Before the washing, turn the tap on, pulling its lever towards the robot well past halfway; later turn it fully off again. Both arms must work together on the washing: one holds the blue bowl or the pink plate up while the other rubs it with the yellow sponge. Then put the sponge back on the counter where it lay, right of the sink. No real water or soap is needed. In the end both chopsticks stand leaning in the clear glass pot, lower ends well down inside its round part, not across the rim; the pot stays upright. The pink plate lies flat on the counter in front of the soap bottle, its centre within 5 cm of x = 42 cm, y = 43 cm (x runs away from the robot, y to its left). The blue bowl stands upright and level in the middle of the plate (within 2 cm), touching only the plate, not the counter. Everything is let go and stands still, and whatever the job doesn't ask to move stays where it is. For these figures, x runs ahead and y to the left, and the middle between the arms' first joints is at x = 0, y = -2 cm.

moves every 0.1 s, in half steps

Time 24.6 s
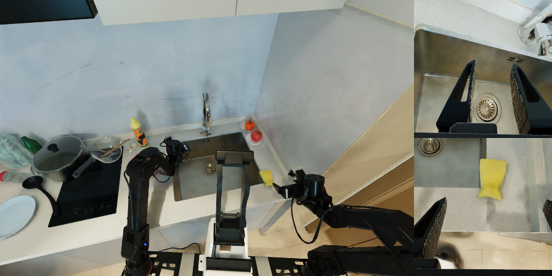C549 R584682341483562576597500522093 L462696407503540592589458515030

R488532531490502499478 L447478483495504510500
R490544537488508499478 L441486477491508513500
R490562543482508495488 L420486472489506515500
R493540526488504497500 L445482485494502508500
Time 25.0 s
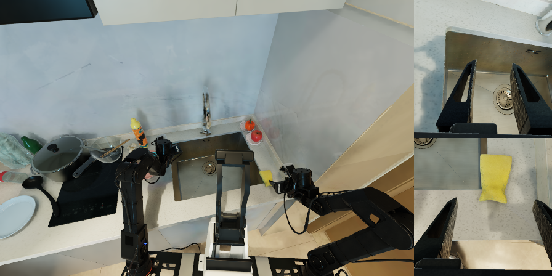C549 R582691347486569571598500519071 L451695403505547588593466513030

R496538530488506499500 L447484483494502508500
R496546538486508497500 L441492477493506512500
R492562544482508495500 L420492472491504515500
R495542526488506497500 L447490483494502508500
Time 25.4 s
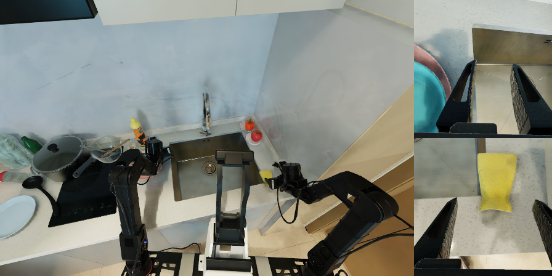C549 R580699354490576565599500515071 L440694398505553585596473511030

R501516512 L447492483496502508500
L441498475493506510500
L420504470491504513500
L449498483494502508500
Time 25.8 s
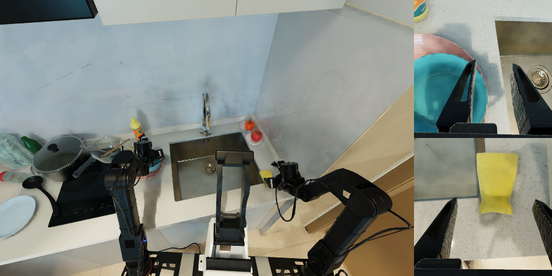C549 R581701355491576564599500514071 L430695394505558582598480508030

L449500481494500506500
L441504475494506508500
L426506474493502510500
L447504481494500508500
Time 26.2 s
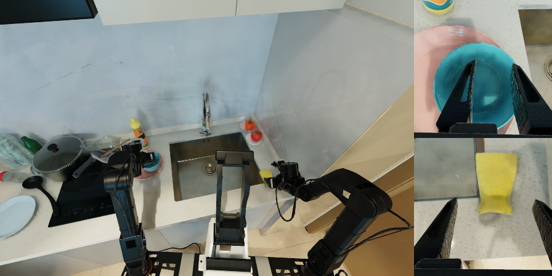C549 R581701355491576564599500514071 L420697389505562578599485506030

L459502486496500506500
L461500486498502506500
L461502486496502506500
L467502490
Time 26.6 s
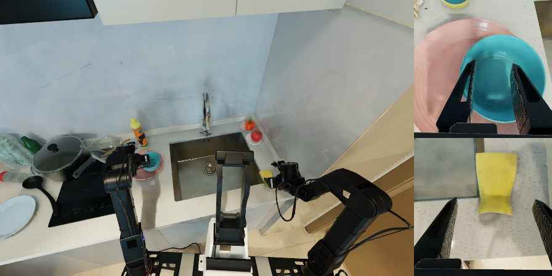C549 R581701355491576564599500514071 L414697386504564577599489504030

L473502491498500504500
L476500495
L480502495498502502500
L482502495
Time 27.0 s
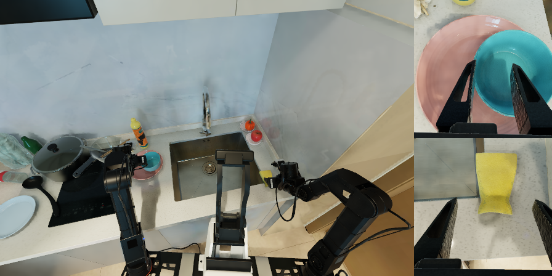C549 R581701355491576564599500514071 L410698385504565576599490503030

L480502495498500504500
L480502495
L486500499
L492500500
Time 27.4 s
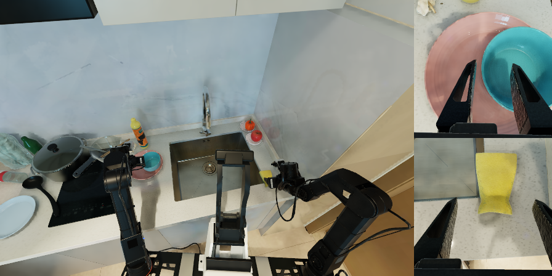C549 R581701355491576564599500514071 L408698384503566575600491504030

L496500502
L496500500
L496500500
L496500500
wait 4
R503526512 L497514510500496500500
R505552526 L493528516500490500500
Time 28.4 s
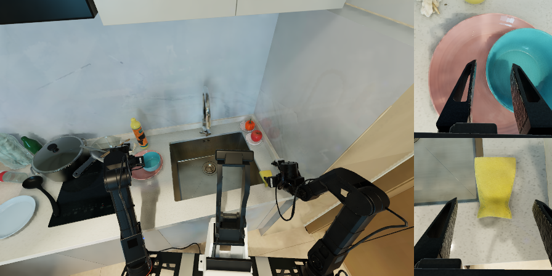C549 R581701356491575565599500513071 L407698384501565576600493505030

R506568528 L493536518498486498500
R505574516 L499540512498492498500
R503574512 L501540510498496498500
R502550502 L502530504
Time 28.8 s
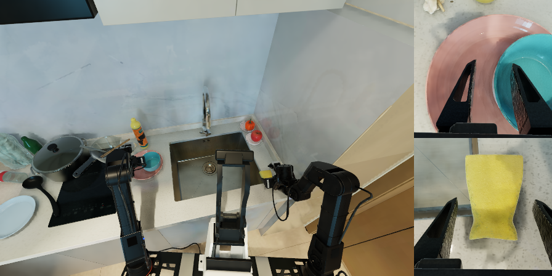C549 R582714361492575565599500513071 L405704388496565576599493511030

R502534496 L506530498
R500524500 L506532498
R498520500500500500460 L504526498498500500471
R500512494498498500460 L504516496498500498471
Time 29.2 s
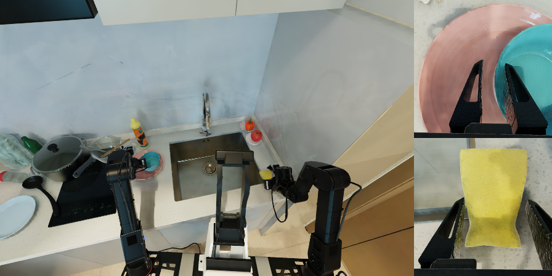C549 R582719362492575566599499513049 L405709388496566575599492512011

R498508492496498500460 L504504500500500498485
R498508492496498500460 L504502500500500500495
R498508492496498500460 L504504498500500500495
R498508492496498500460 L504502498498500500495
